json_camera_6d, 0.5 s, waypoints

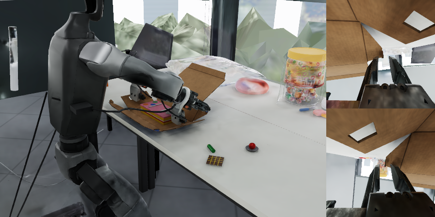R 142 -2 1128, 78 35 52, -46 -24 85, 23. L -26 -94 1349, 60 24 76, -68 -34 65, 22. Camera 479, -1 -93 -37
{"right": {"position": [0.142, -0.002, 1.128], "rotation": [-0.424, 0.905, 0.029, -0.460, -0.243, 0.854], "gripper": 0.023}, "left": {"position": [-0.026, -0.094, 1.349], "rotation": [-0.414, 0.909, 0.038, -0.681, -0.337, 0.650], "gripper": 0.022}}

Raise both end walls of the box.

{"right": {"position": [0.141, -0.003, 1.130], "rotation": [-0.425, 0.905, 0.028, -0.464, -0.244, 0.851], "gripper": 0.024}, "left": {"position": [-0.025, -0.091, 1.347], "rotation": [-0.421, 0.906, 0.037, -0.669, -0.338, 0.662], "gripper": 0.024}}
